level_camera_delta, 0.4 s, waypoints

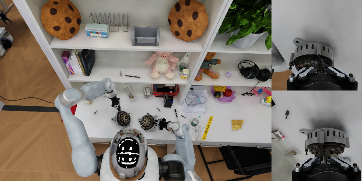R 158 1227 539, -51 70 49, -36 34 -87, 10. L -126 1229 640, 26 94 -22, 41 10 91, 10. Camera 1368, 1 82 57, 100 -1 0

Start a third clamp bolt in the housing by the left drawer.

R507510501500501500490 L493511501499500500490
